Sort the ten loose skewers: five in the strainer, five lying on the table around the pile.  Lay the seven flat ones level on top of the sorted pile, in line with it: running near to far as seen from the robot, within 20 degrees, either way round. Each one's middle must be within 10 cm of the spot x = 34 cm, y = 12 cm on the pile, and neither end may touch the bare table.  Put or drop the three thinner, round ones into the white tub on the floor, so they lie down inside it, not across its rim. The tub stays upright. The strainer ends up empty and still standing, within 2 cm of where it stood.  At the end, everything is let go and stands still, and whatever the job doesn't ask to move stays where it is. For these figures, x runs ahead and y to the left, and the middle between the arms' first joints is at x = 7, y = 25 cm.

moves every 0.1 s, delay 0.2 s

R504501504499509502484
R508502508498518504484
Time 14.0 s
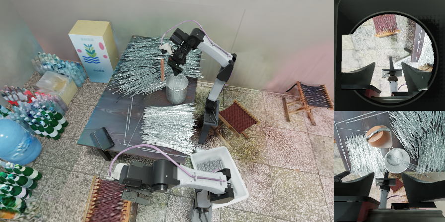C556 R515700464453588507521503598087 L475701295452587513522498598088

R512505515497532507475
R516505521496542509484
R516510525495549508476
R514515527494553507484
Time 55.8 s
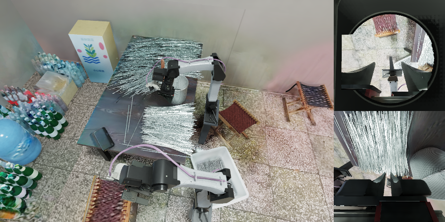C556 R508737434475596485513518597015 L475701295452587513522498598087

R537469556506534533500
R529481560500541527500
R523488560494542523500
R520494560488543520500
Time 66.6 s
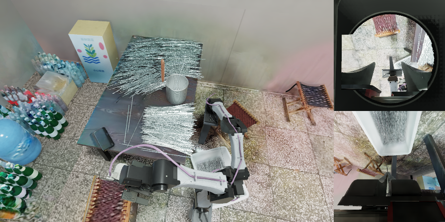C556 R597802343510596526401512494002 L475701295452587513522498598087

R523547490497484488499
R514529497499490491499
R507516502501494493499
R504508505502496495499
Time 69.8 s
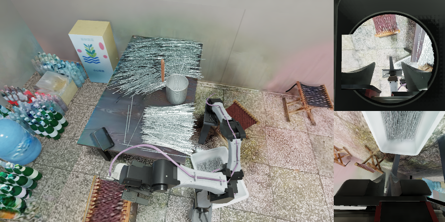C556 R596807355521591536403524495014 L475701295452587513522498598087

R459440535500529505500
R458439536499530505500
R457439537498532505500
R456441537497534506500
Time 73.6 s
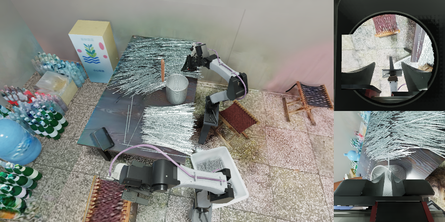C556 R529728495436559549576558530019 L475701295452587513522498598087

R500496500
R500497500
hold
hold
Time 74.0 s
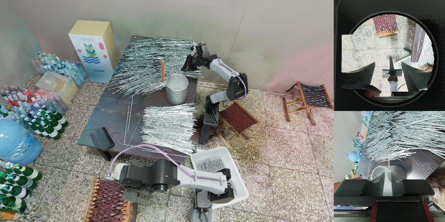C556 R529727496435558550575559530019 L475701295452587513522498598087

hold
R498503505
R495506511
R495510511
R496513509497500498500
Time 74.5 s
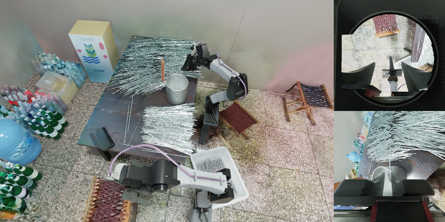C556 R528726497435556551575559531019 L475701295452587513522498598087

R498510504498500498500
R499506503
R500504502
R500504501
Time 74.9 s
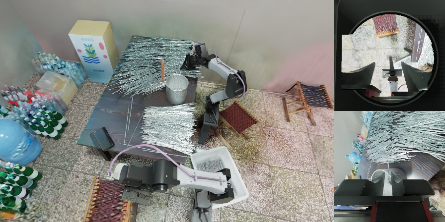C556 R527729499435557550575559530019 L475701295452587513522498598087

R500505501
R500504501499500499492
R500504501499500499492
R500503501499500499495
R500502501
hold
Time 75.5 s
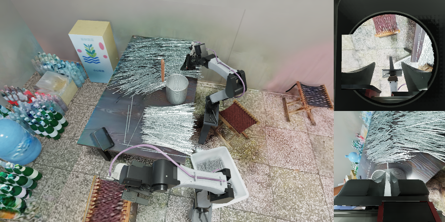C556 R527729500435558550575559530012 L475701295452587513522498598087

hold
R500499500500500500488
R501500500500500500488
hold
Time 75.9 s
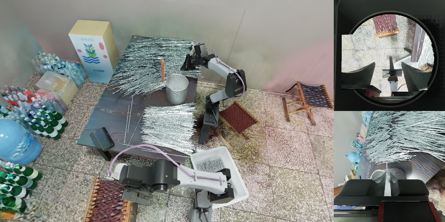C556 R527730500435558550575559530007 L475701295452587513522498598087

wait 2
R500493499502499499498
R500486499504497498498
R502481500504497496498
R502477501505497495498
R501465502505504491498
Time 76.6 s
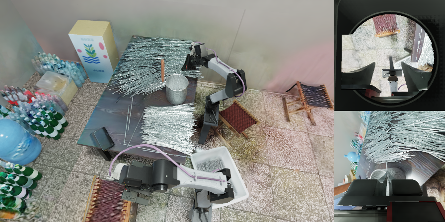C556 R528730499436560549576557530003 L475701295452587513522498598087

R501457502505510486498
R500463505507510489498
R501476510507509495498
R504489509504507498498
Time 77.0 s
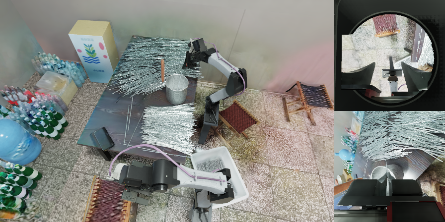C556 R528722497444567549583548529003 L475701295452587513522498598087

R502492505502504499498
R500491503502503500498
R499490502
R498490502
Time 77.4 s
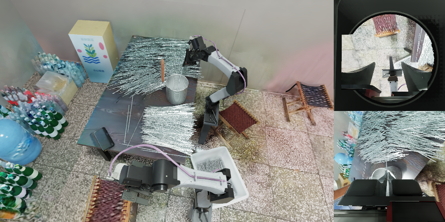C556 R529720499449567554586544526003 L475701295452587513522498598087

R499494501
R499497500
hold
hold
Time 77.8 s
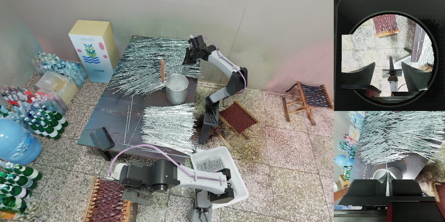C556 R529718499450566556586544525003 L475701295452587513522498598087

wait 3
R501485505500498501498
R502470510501497502498
R499453512503495505498
R499446510504492506498
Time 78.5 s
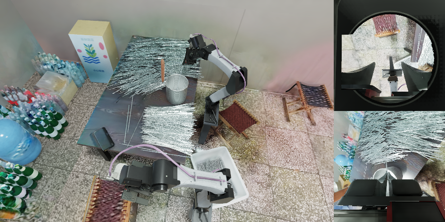C556 R529715500451567556587544525003 L475701295452587513522498598087

R497443505505489507498
R496443500506486507498
R492439486507481507498
R489434475508477507498
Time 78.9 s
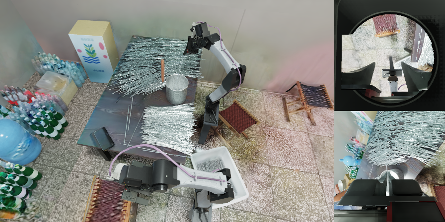C556 R530697504445562556583547530003 L475701295452587513522498598087

R481450454506471503498
R475468438505467498498
R471498427501464490498
R473516427500465486498
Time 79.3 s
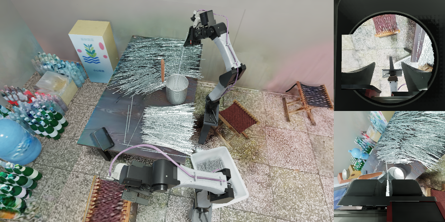C556 R527678494432557546573548548003 L475701295452587513522498598087

R478532432500468481498
R482539437501471478498
R485547441503472476498
R486554444504473473498
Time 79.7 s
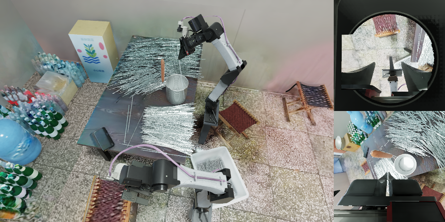C556 R518681465428568514553541574003 L475701295452587513522498598087

R485563449505475470498
R483567454505477469498
R479572462503481469498
R476575467502485469498
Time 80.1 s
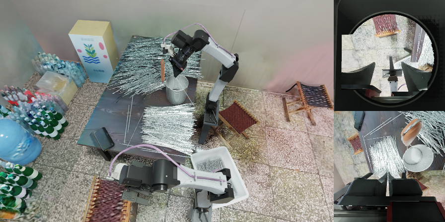C556 R511696443448585493533527590003 L475701295452587513522498598087

R473577473498489470498
R472577475495491471498
R470577477490494474498
R468573476485495478498
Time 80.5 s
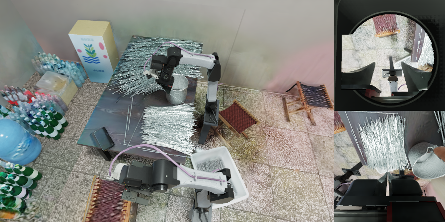C556 R502719432481598488524516596003 L475701295452587513522498598087

R466570476480497483498
R467568477477499486498
R472566479476500488498
R476565485476502490498
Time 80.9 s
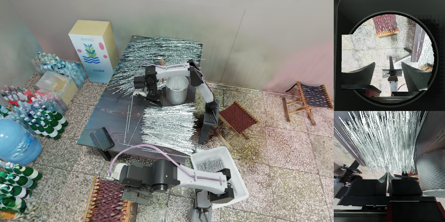C556 R491746425509597477526520595003 L475701295452587513522498598087

R484551490481502494498
R490539493485502497498
R495518494489501500498
R499507496492500500498
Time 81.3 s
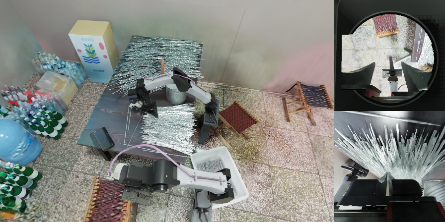C556 R484768422519590460531533589003 L475701295452587513522498598087

R502504498494500499498
R502505499495501499498
R502505500495501499498
R502505500495501499498
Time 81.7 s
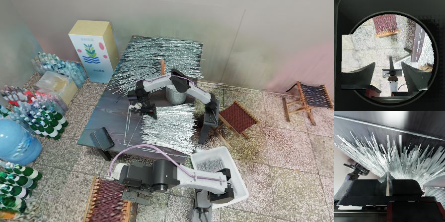C556 R483770420518588457531537588003 L475701295452587513522498598087

R504505500496500498498
R505506500498500498498
R505505499
R503503499
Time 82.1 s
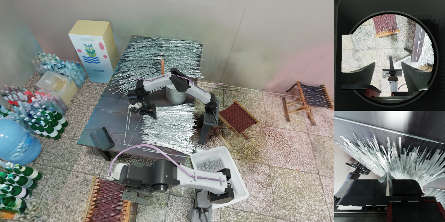C556 R482770420517587454531540586003 L475701295452587513522498598087

hold
hold
hold
R500500500500500500514
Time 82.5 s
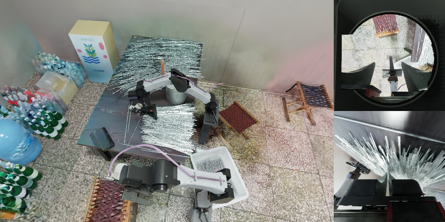C556 R483771420519586453532540586003 L475701295452587513522498598087

R500499500500500500513
R500499500500500500510
hold
R494488498500494505500
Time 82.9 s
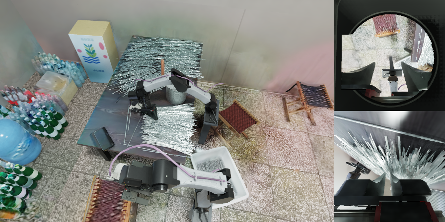C556 R483771420519586453532540586015 L475701295452587513522498598087

R488478496500488510500
R475477491500476522500
R466481487501467531500
R465488482501459534506
